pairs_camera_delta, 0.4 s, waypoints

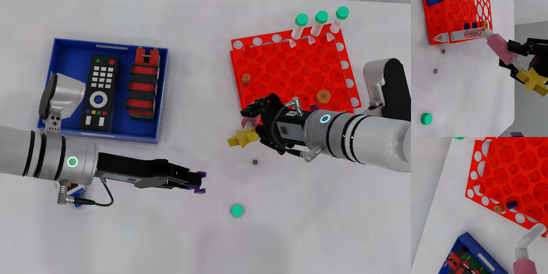R 72 -25 799, -55 -12 83, 36 86 36, 24. L -23 62 736, 89 19 42, 46 -25 -85, 19. Camera 932, 0 -27 -96

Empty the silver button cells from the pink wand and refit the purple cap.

R: position x=+2 y=-1 z=-2 rotation rx=-0.1 ry=+0.2 rz=+0.1 grip=-24 | L: position x=+0 y=+0 z=+0 rotation rx=-0.1 ry=+0.0 rz=+0.0 grip=-12
